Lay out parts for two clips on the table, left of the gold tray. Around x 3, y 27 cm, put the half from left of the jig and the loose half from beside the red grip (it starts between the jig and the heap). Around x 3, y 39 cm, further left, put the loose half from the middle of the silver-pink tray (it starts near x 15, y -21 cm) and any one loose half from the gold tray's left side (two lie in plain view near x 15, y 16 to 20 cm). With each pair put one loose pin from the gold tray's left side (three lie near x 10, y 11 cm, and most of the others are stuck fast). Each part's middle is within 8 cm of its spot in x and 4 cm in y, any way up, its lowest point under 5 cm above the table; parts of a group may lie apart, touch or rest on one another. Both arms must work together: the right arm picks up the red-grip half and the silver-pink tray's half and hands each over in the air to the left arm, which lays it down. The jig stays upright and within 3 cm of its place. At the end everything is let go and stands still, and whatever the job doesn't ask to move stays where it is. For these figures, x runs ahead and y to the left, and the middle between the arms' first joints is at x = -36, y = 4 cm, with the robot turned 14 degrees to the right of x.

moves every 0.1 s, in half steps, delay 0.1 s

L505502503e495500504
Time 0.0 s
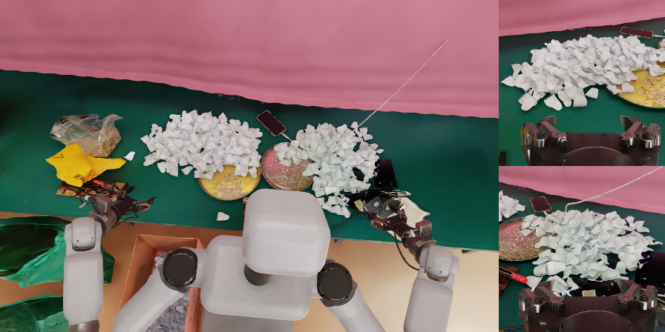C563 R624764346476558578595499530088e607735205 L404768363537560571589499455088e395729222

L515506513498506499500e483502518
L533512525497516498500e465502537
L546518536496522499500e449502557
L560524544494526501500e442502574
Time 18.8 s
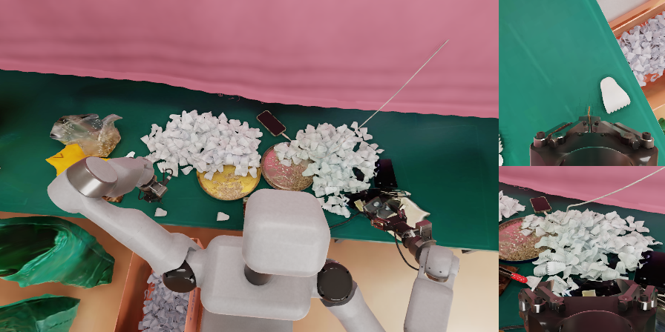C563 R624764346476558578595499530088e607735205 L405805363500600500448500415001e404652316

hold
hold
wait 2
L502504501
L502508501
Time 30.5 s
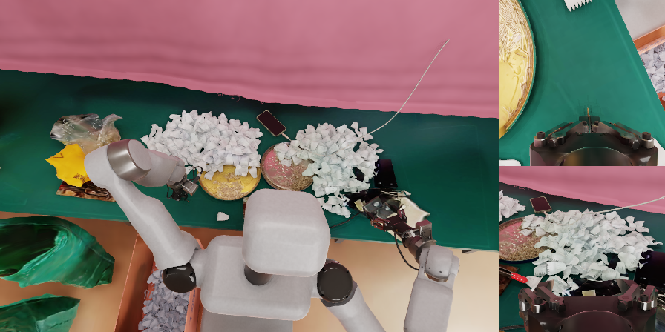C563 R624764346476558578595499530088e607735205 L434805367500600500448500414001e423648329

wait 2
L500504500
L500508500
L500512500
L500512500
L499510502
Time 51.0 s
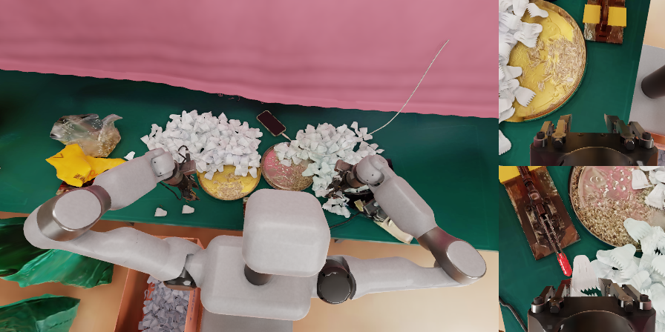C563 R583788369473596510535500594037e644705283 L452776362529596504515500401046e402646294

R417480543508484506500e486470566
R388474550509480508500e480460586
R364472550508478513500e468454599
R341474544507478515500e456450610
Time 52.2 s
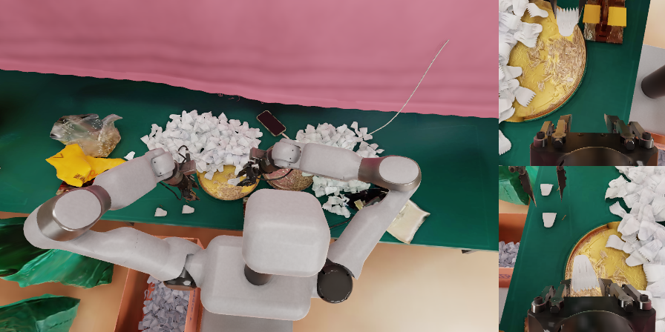C563 R478777372441581499502502600037e602682342 L452776362529596504515500401046e402646294

R379514446493498507500e407494550
R402512455492500504500e423498537
R432512465e441500525
R461506483e467500513
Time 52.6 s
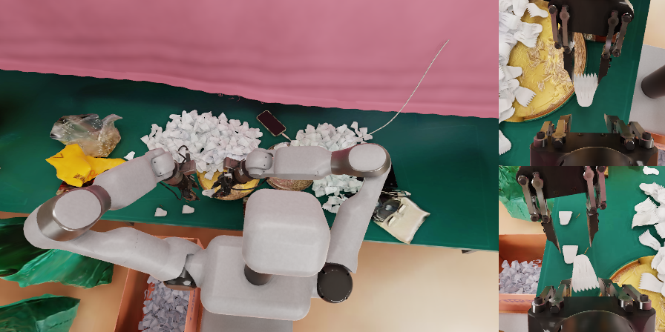C563 R461779364439579496502507600037e589681349 L452776362529596504515500401046e402646294

R483502496e489502505
R494500501
hold
hold
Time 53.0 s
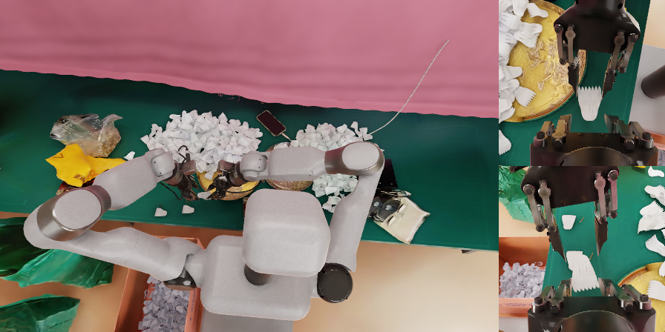C563 R459780363439579496502507600037e586681350 L453777362529596504515500401046e402646295

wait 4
L503502499
L506506499
L507508500
L508508498
L508506498
L508508496
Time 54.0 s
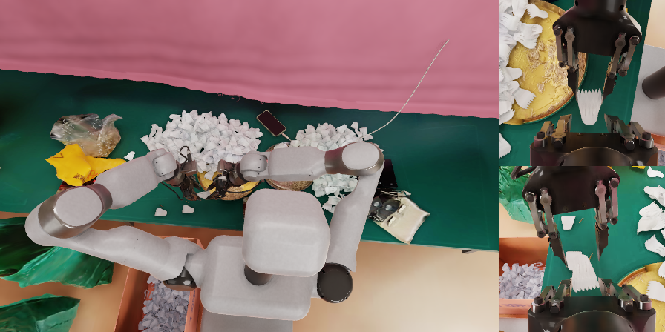C563 R459780363439579496502507600037e586681350 L454778362529596504515500401046e402647296

L507508497
L508508498
L508508498
L507506497
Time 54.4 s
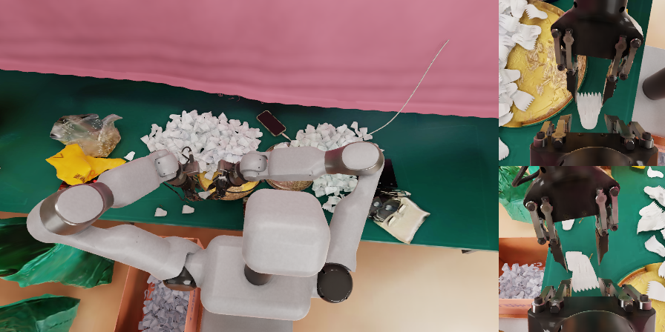C563 R459780363439579496502507600037e586681350 L455779362529596504515500401046e402647298

L503504495
L501502498
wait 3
L500500500502498501494
L500500500500500500494
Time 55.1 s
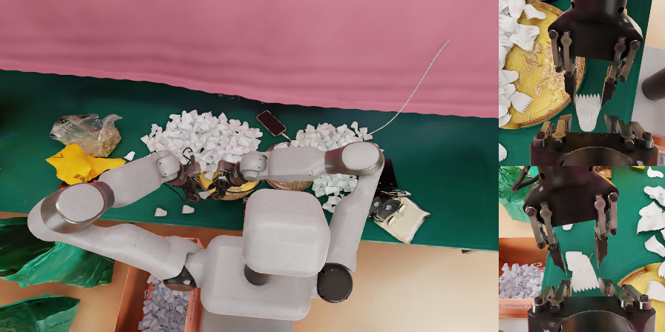C563 R459780363439579496502507600037e586681350 L456780362529596505516500401043e402647298

L501498498500500500488
L500498500500500500488
L500500500500500500488
L500500500500500500488
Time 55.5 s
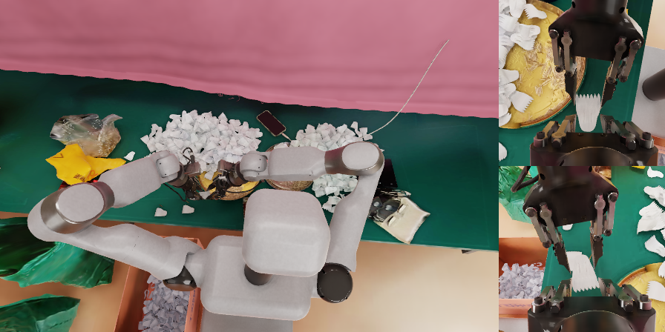C563 R459780363439579496502507600037e586681350 L456780362529596505516500401030e402647298

L501500498500500500488
L501500498500500500488
L501500498500500500494
L501500498500500500494
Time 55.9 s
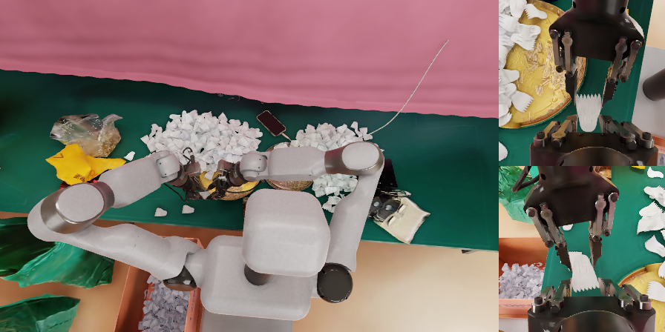C563 R459780363439579496502507600037e585681350 L456780362529596505516500401029e402647298

L501500498500500500494
L501498498500500500504
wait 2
R500500500499500502515
R502498501499500502515
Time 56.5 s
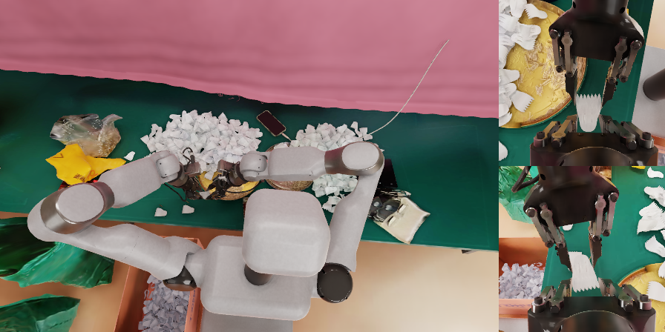C563 R459780363438579496502507600044e586680350 L456780362529596505516500401029e402647298

R507492500498500499511
R512484501e502470487
R525466503e514456473
R538456502
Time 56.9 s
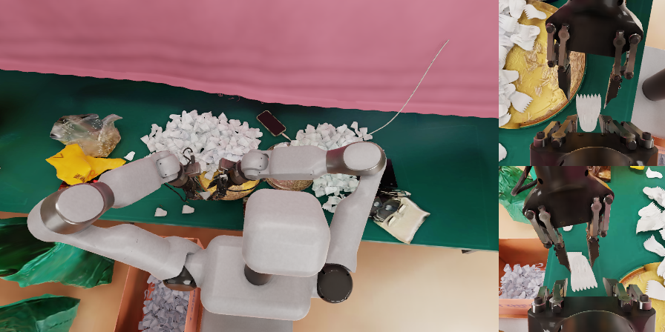C563 R461776363439579495502508600050e587678348 L456779362529596505516500401029e402647298

R524470500
R509492497
R502500494
R502500494
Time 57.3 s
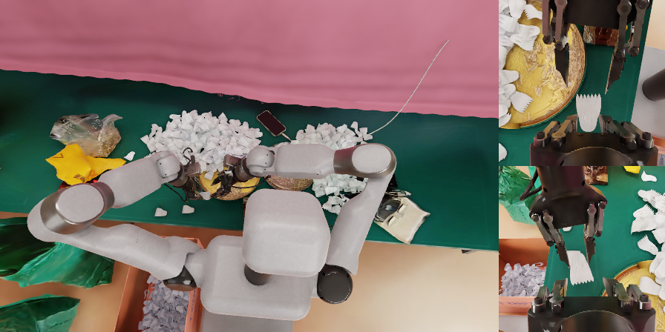C563 R464773364439579496502507600050e590674345 L456779362529596505516500401029e402647298

R501500496
R501500496
R501500496
R501500496
R501500496
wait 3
L491510516501502498500e493508514
L468538553504506491500e477532547
L433582580503508485500e459564581
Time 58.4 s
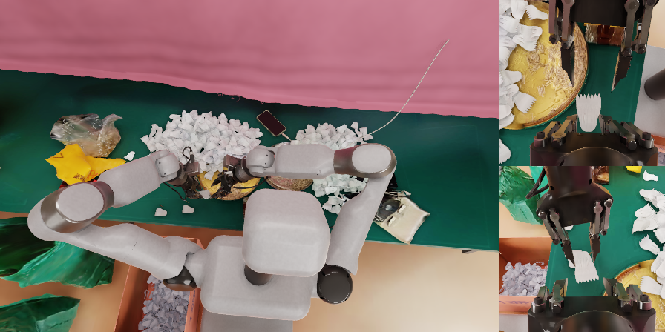C563 R464773363439579495502507600050e590674345 L454782367532595506512502401029e400651303

L391618573499506487500e449586591
L376628539496506492500e453588575
L403598511495502497500e468564546
L452548499e486530520
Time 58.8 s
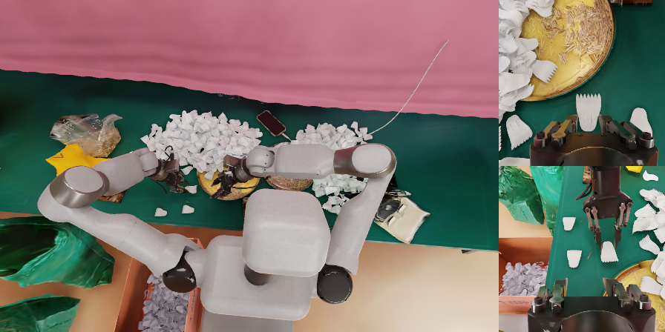C563 R464773363439579495502507600050e590674345 L433804377539592503507501400029e393663315

L488512499
hold
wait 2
L501506498
L501510498
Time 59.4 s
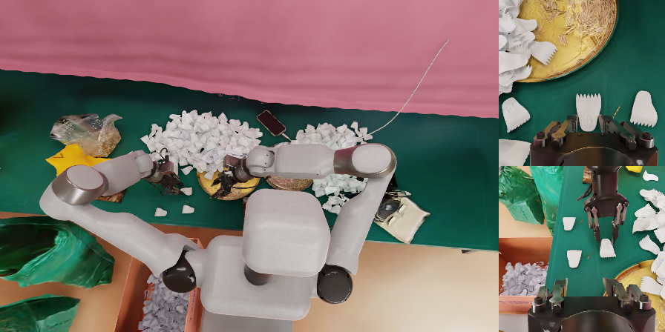C563 R464773363439579495502507600050e590674345 L432805376539592503507500400029e391666317

L500512500
L500512500
L500510500
L500508500
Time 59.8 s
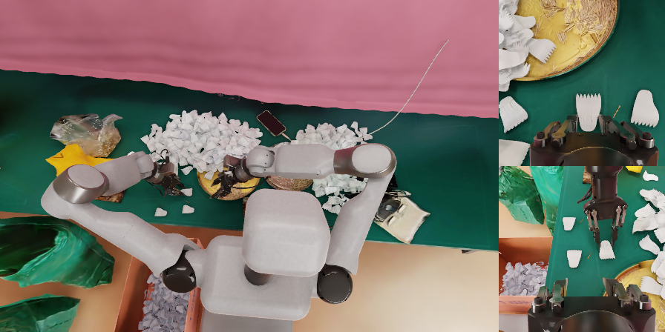C563 R464773363439579495502507600050e590674345 L432807376539592503507500400029e391667318

L500506500
hold
hold
hold
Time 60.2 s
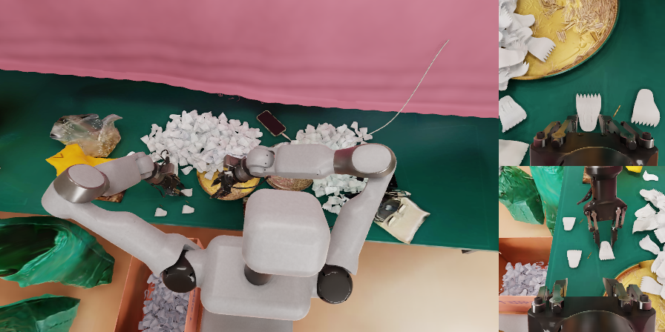C563 R464773363439579495502507600050e590674345 L432807376539592503507500400029e391667318

L500500500500500500518
L500500500500500500518
L500482500500500500513
L500464500
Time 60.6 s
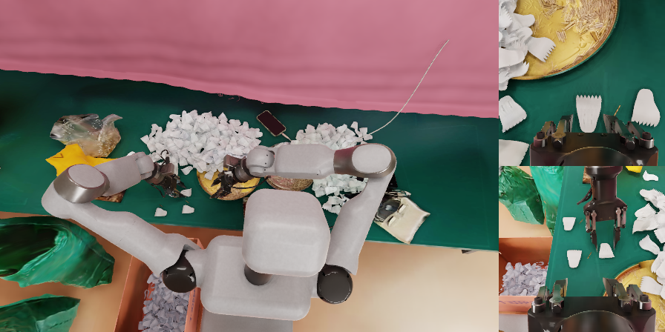C563 R464773363439579495502507600050e590674345 L432806376539592503507500400045e392666317

L501440503
L499426502
L499452504
L499482502
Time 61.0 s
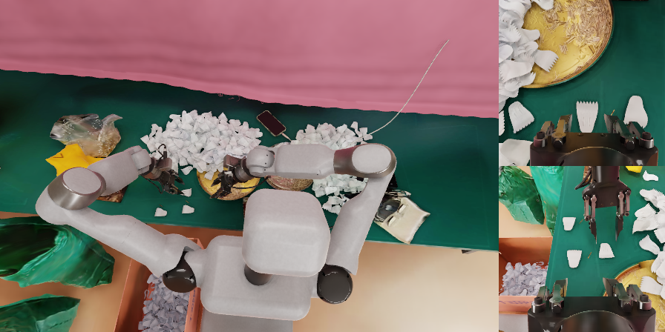C563 R464773363439579495502507600050e590674345 L432795377539592503507501400045e393661312

L499500497
hold
hold
R514508519501502498500e506502499
R552532569503504492500e507502497
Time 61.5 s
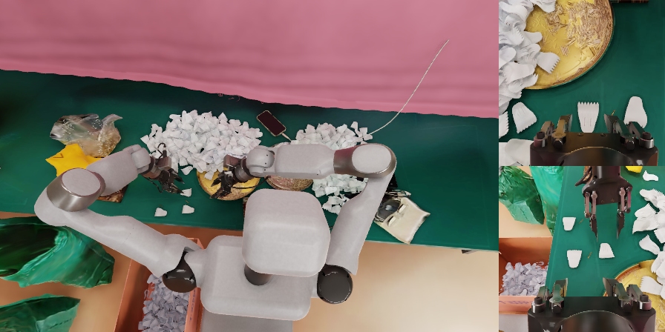C563 R467774365440580495501507600050e590674345 L432795377539592503507500400045e393660311

R611562635506508480500e509502497
R676582682509510470500e511502495
R737586692508512460500e513500495
R658548623505512475500e511500495
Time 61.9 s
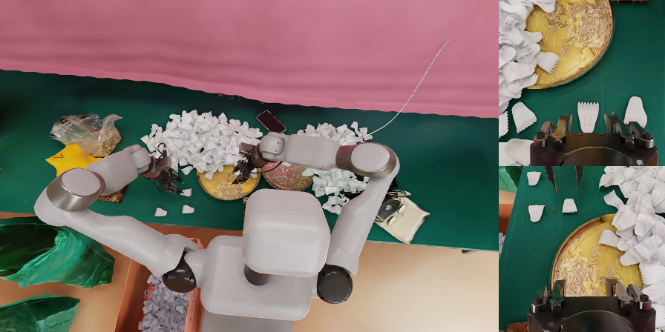C563 R502790396459591501507502600050e592674344 L432795377539592503507500400045e393660311

R674538603503512471500e508500496
R733544595499508458500e505500496
R757534599499514458500e511502495
R665510557498510474500e507500497
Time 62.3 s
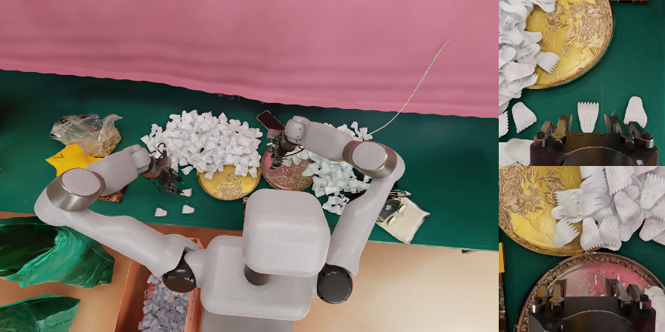C563 R540797411481598501512501599050e593674344 L432795377539592503507500400045e393660311

R567500526501506488500e503500499
R514500507
hold
hold
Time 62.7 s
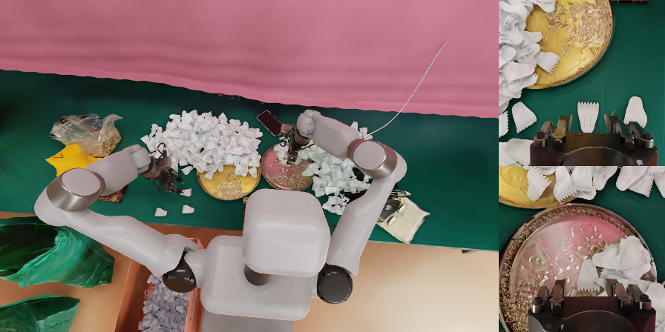C563 R548797413486599502515500599050e594674344 L432795377539592503507500400045e393660311

R502500504
R502500504
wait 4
R501508506500502500488
R499514504500504500488
R498514503500504500491
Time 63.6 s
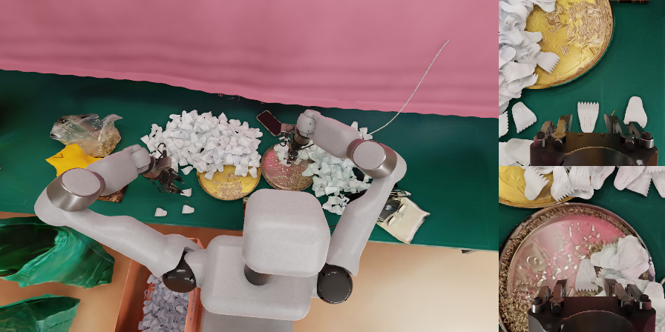C563 R549798414487599503516500599041e593675344 L432795377539592503507500400045e393660311

R494514501
R496514499
R497514498e485498507
R497512501e484496506
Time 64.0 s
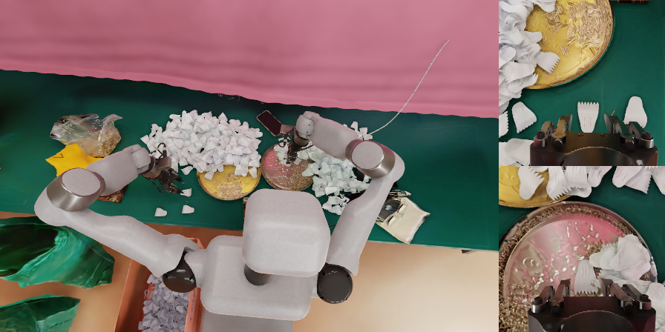C563 R548801414486599502517500599039e593676345 L432795377539592503507500400045e393660311

R499510502
R501508503
R498510499
R498510499
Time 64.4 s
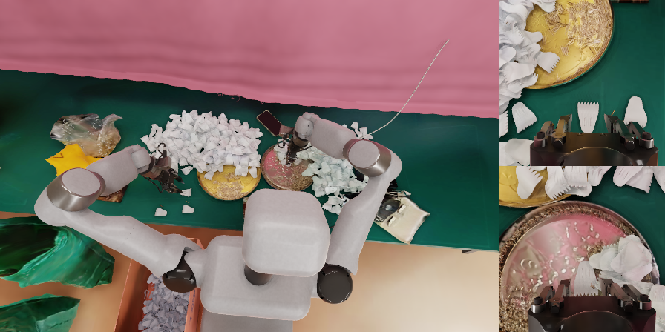C563 R548802415487599503517500599039e591676346 L432795377539592503507500400045e393660311

R497510498
R497512498
R496512499
R496512499
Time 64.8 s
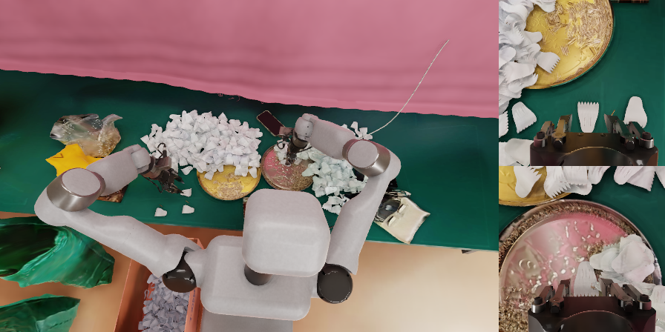C563 R548804415487599503517500599039e591677346 L432795377539592503507500400045e393660311

R497510501
R497510498
R496510499
R497508498
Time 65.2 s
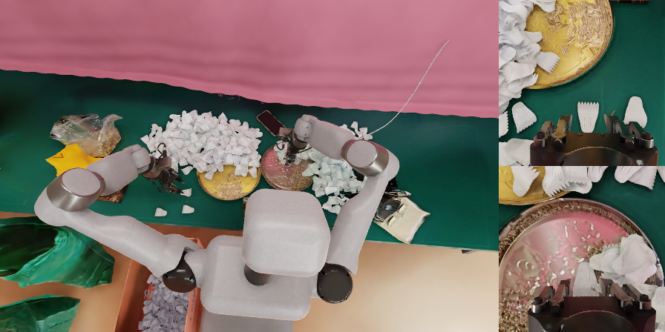C563 R548806415487599503517500599039e591678347 L432795377539592503507500400045e393660311

R497504498
hold
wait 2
R498502499499500502494
R498502499499500502494
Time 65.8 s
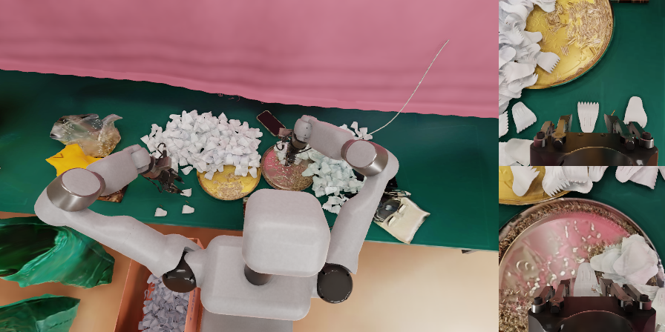C563 R547806415486599503517500599037e591679347 L432795377539592503507500400045e393660311

R500500500500500500488
R501500498500500500488
R501500498500500500488
R501500498500500500494
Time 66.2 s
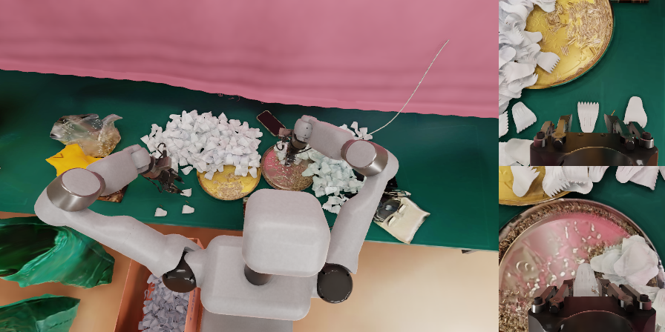C563 R547807415486599503517500599031e591679347 L432795377539592503507500400045e393660311

R500500500500500500494
R498494492500500500494
R497488486500500500504
R498468482
